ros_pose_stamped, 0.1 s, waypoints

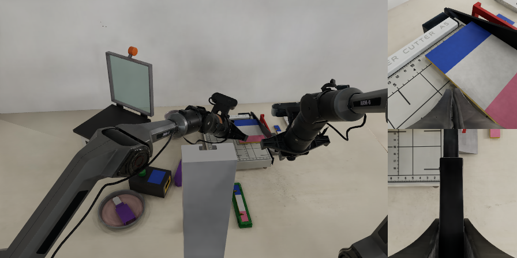R 324 -269 66, 37 1 -93, 0 -100 -1, 18. L 502 -160 14, 56 -53 -64, -68 -73 0, 0. Camera -227 20 603, 78 -7 -62, -9 -100 0
right_pose: {position: {x: 0.3244, y: -0.2690, z: 0.0657}, orientation: {x: -0.982, y: 0.003, z: -0.189, w: 0.005}}
right_gripper: {position: 0.0178}
left_pose: {position: {x: 0.5023, y: -0.1601, z: 0.0144}, orientation: {x: 0.842, y: -0.333, z: 0.395, w: 0.156}}
left_gripper: {position: 0.0000}

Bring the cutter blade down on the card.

right_pose: {position: {x: 0.3228, y: -0.2673, z: 0.0568}, orientation: {x: -0.983, y: -0.003, z: -0.183, w: 0.002}}
right_gripper: {position: 0.0000}
left_pose: {position: {x: 0.5024, y: -0.1601, z: 0.0149}, orientation: {x: 0.842, y: -0.331, z: 0.396, w: 0.156}}
